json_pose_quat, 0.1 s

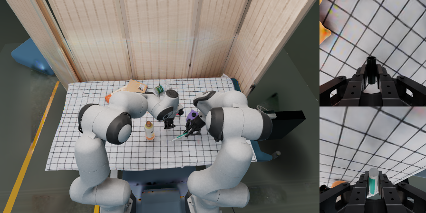R 387 -181 75, -30 62 -72, -90 -43 0, 13. L 443 -56 79, -6 7 -100, -83 -56 1, 15. Camera -163 -13 1219, 56 0 -83, -1 -100 -1
{"right": {"position": [0.387, -0.181, 0.075], "rotation": [0.197, -0.785, 0.495, 0.316], "gripper": 0.013}, "left": {"position": [0.443, -0.056, 0.079], "rotation": [0.015, -0.883, 0.467, 0.043], "gripper": 0.015}}

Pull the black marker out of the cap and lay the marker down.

{"right": {"position": [0.383, -0.180, 0.052], "rotation": [0.217, -0.758, 0.533, 0.307], "gripper": 0.000}, "left": {"position": [0.454, -0.057, 0.053], "rotation": [0.019, -0.863, 0.503, 0.039], "gripper": 0.000}}
